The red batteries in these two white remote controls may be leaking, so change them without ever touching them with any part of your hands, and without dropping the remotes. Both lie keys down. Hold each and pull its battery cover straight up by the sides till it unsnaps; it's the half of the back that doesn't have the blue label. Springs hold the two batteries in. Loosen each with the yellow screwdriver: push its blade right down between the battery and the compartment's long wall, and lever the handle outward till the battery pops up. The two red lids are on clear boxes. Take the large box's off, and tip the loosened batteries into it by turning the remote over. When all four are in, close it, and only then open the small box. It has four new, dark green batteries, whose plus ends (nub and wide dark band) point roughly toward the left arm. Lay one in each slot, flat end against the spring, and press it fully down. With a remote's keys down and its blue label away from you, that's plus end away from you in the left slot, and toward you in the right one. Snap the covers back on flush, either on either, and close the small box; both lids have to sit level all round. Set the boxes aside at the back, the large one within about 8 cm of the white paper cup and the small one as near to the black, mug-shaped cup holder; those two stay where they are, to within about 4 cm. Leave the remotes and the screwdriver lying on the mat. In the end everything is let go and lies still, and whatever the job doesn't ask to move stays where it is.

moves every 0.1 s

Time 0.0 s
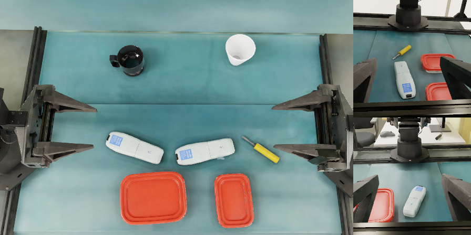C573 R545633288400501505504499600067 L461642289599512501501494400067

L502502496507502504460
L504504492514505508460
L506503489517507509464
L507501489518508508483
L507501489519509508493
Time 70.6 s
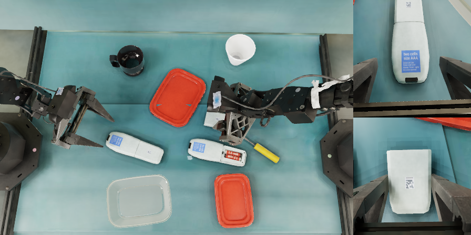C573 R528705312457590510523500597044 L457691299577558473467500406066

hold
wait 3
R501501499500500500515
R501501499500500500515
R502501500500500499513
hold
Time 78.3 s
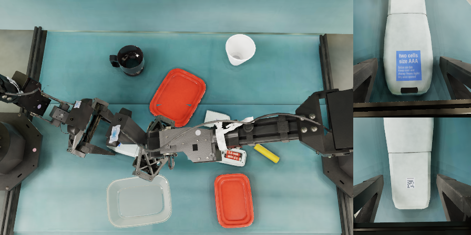C573 R482700289472595511534500594057 L462703296576559473467499406059

R504509499 L501498500500500500460
R502504500 L501498500500500500460
R501502499 L501498501500500499460
L501498500500500499460
hold
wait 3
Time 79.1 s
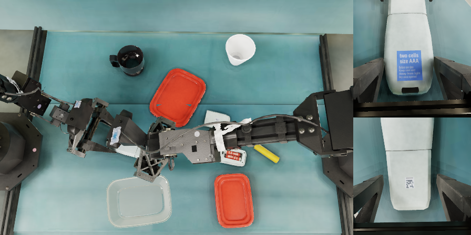C573 R483702289473596511534499594057 L463703296576558473467499406052

R500500500500499500460 L500500499
R499500501500500501460 L499502500
R500500500500500500460 L499502500
R500500500500500500460 L499501499
R500500500500500500460 L499502499
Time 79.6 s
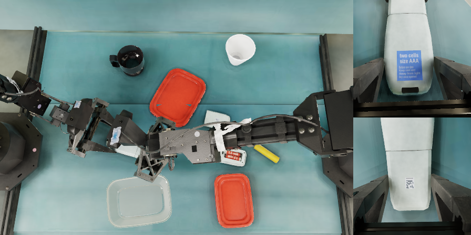C573 R483702289473596511534499594044 L463703296577558473467500406052

R500500500500500500460 L499501499
L498501499
L498501500
hold
hold
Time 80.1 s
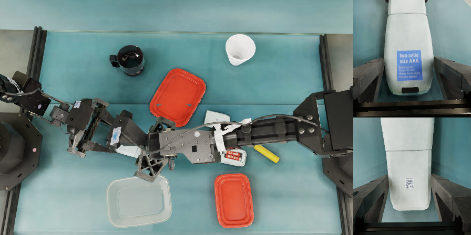C573 R483702289473596511534499594044 L463703296577558473467500406052

L499501499
L498502500
L498501499
L499501500
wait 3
R500496501
R500493500
R499489501
R499486501
R499475500
R499464500
R498466501 L499502500
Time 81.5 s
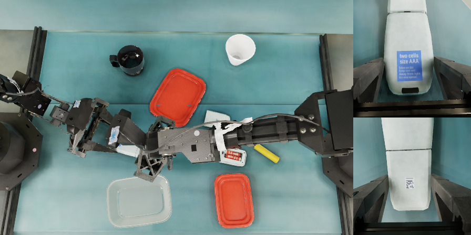C573 R484699289475596511534498594044 L463702296578557473467500406052

R497472501 L498502499
R497479500 L498502500
R497482500 L498502500
R496483500500500504490
R495483500500499504490
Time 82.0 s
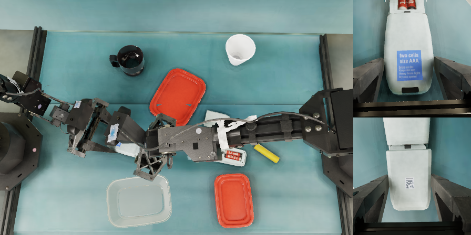C573 R484695289475596511534499594044 L463703296577558473467500406052

R496486501500500503490
R498494500
R498496500
R499498500
R499498500
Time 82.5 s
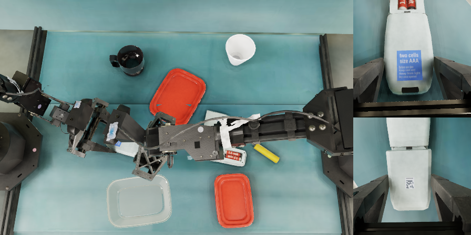C573 R483693289473596511534499594044 L463703296577558473467500406052

hold
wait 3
R514501505499496499490
R528501509499493498490
R537505512499493496490
R541508514498494496490
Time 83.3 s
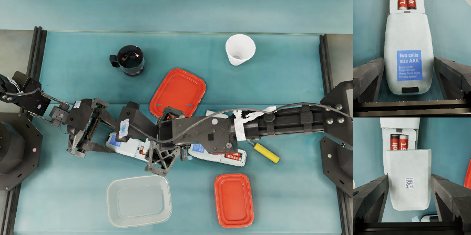C573 R491691291473596508526499597044 L462703296577558473467500406052

R543510514498493496490
R542511513498493496490
R543512513498495497490
R545512512498495497490
R543511511498495498490
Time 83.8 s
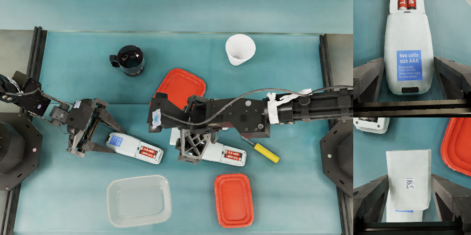C573 R507692297473596503515501599044 L462703296577558473467500406052

R544512512498496498490 L500497500
R545514512498497498490 L500494500
R544514511498497497490 L501492500
R544515511499497498490 L506495498501497500490
R546515510499498498490 L511497496501493500490
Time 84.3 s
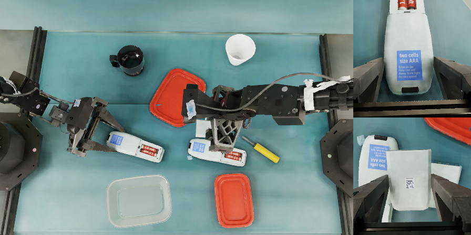C573 R523692303471596501508501600044 L464701296577558475470499405052

R544515510499499498490 L513499493501492501490
R546516511499499498490 L514499494501492501490
R546516511499500499490 L515499495501491500490
R545516510500500499490 L516498496501491500490
R546517509500501499490 L516498496501491500490
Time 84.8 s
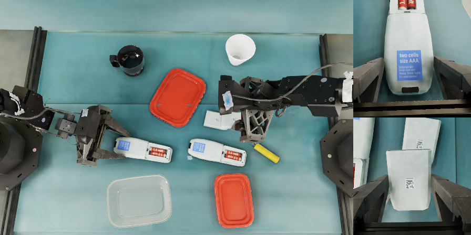C573 R539693309467594502505499600044 L468702293578560485483499402052

R545518508500502498490 L518498497501491499490
R543518507500503498490 L518497497501492499490
R533517504499502497490 L514498498500494499490
R526521501498502495490 L509500499500497499490
R523526499496503493490 L507502500
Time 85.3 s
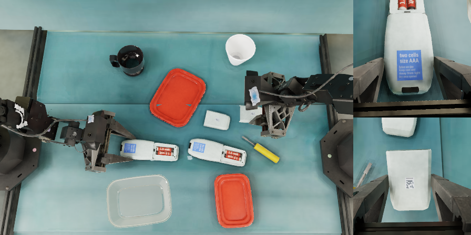C573 R550694313464593506507496600044 L472702291579560493492499400052

R523527499496503492490 L506501500
R522527498496502492490 L506500500
R519525497496501492490 L505500499
R515524495496501493490 L505501499
R514526494496501493490 L505501500
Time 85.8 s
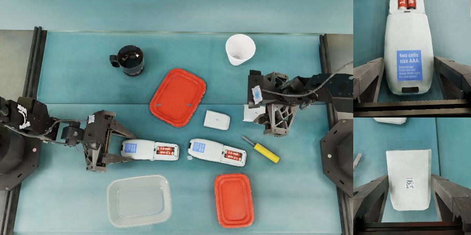C573 R554698314466594506509497600044 L472703291580560493492499400052

R513527494496501494490 L505502499
R513524493496501494490 L504501500
R513523494496501494490 L504501500
R513523493496501494490 L503502500
R513521493496501494490 L503502500
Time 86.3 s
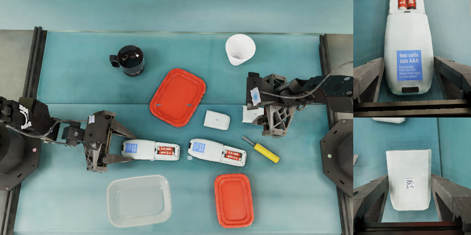C573 R553701314466594506509497600044 L473703291580559493492499400052

R513519493496501494490 L503501500
R513518493496501494490 L501502499
R513518493496500494490
R514518493496500494490
R513517494497501494490
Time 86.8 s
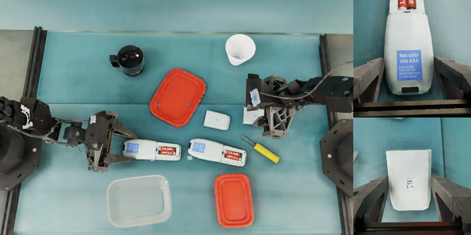C573 R555703314468595504509498600044 L474703291580559493492499400052

R510512495498501495490
R506507497498500497490
R503504498
R501502498
hold
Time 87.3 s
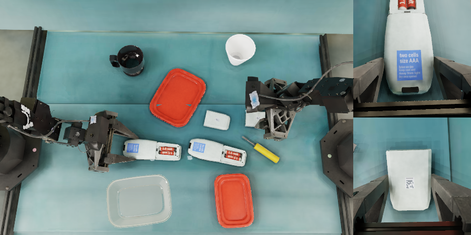C573 R556705313471596503509500600044 L474703291580559493492499400052

hold
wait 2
R501501500500500500515
R501501500500500500515
R500500501500501500513
hold
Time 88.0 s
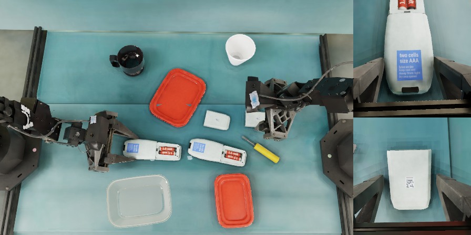C573 R556705313471596503509500600056 L474703291580559493492499400052

hold
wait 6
R501484500
R501468500
R498465502
R494471504502499502500
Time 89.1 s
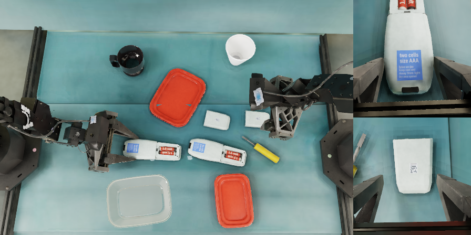C573 R559698311474596501510501600057 L474703291580559493492499400052

R493482501502505508483
R493487498501511513483
R496492494500514516489
R497494491499514516500
R498495490499515516500
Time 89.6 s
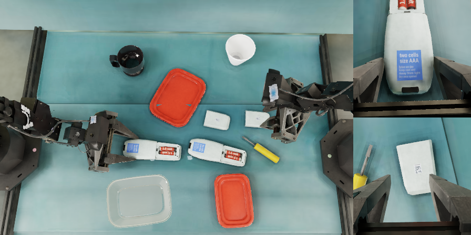C573 R558695310458591507527504596041 L474703291580559493492499400052

R498495489500515516500
R499495487500514517500
R499496486500513517500
R500496485500514517500
R501496484500514517500
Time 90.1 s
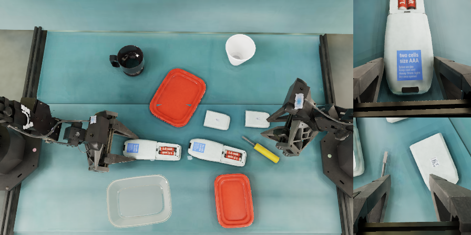C573 R559695303441579518545514588041 L474703291580559493492499400052

R502495479503512517500
R505496477504510515500
R506498481504508511500
R505498486507504507500
R504498489509502504500
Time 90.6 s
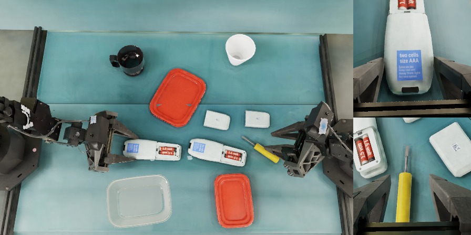C573 R560694294430565530552518584041 L474703291580559493492499400052

R504499489510500503500
R503499490508500503500
R502499493507500502500
R502499494509499501500
R501498493511498502500
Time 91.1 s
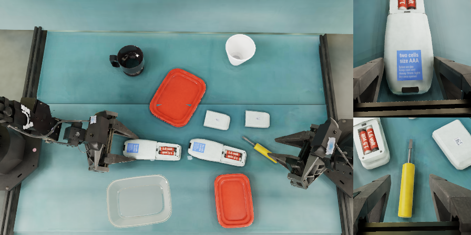C573 R562695291429560537552508585041 L474703291580559493492499400052

R499497491512498502500
R498497491510498502500
R498497494506499502500
R498497497
R497498497
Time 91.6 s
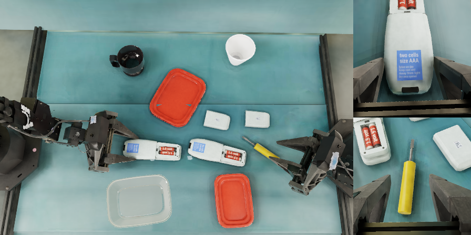C573 R563694289428555543550499586041 L474703291580559493492499400052

R497498497
R496498496
R496497496
R497498497
R499499498
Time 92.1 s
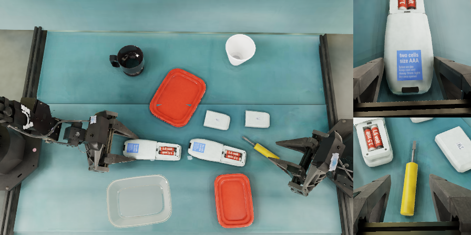C573 R562694289428554543550499587041 L474703291580559493492499400052

hold
hold
hold
hold
R495506503501503502500
R491512506503506505500
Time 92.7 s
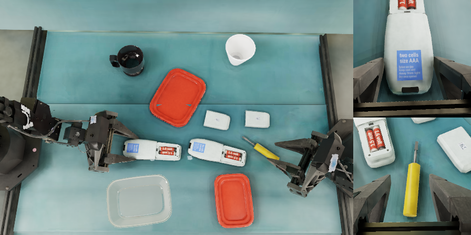C573 R561695288427553544552500586041 L474703291580559493492499400052

R492509506503505504500
R493509507504505503500
R493509508503506504500
R493509508503506504500
R496506507502504502500
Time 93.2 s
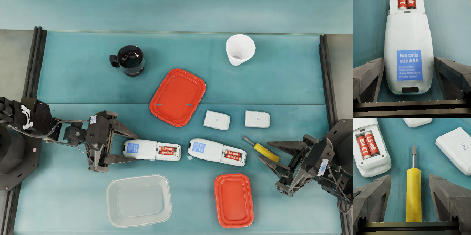C573 R558700290428546551558500582041 L474703291580559493492499400052

R499506505
R501506505
R502507505
R502507505
R502506504
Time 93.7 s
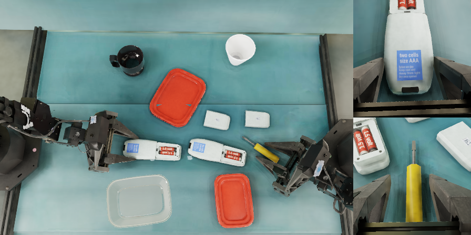C573 R557703290428546552558500581041 L474703291580559493492499400052

R502505504
R502503505
R502501505
R503499505
R503500505
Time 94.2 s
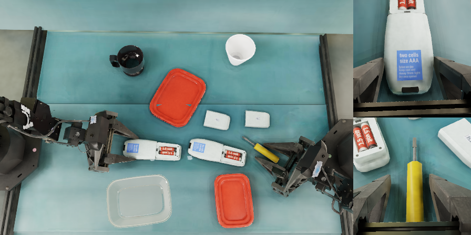C573 R557704290428546552558500581041 L474703291580559493492499400052

R503499505501502500460
R503499505501502500460
R502499504500501500473
R501499503500501500485
R501500502500500500485
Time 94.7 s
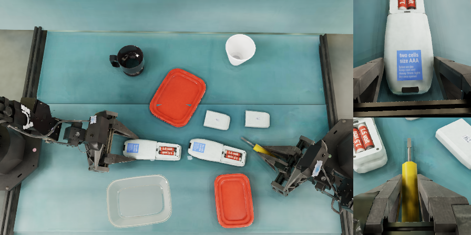C573 R557704291428545552559500581015 L474703291580559493492499400052

R501499501500500500485
hold
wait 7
R500481499
R500461500
R500464500
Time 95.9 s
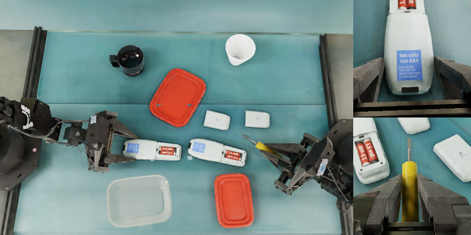C573 R557696291428545552559499581015 L474703291580559493492499400052

R501477500
R493489498492499500490
R484494495484497499490
R474493495482493497490
R468491492483488496490
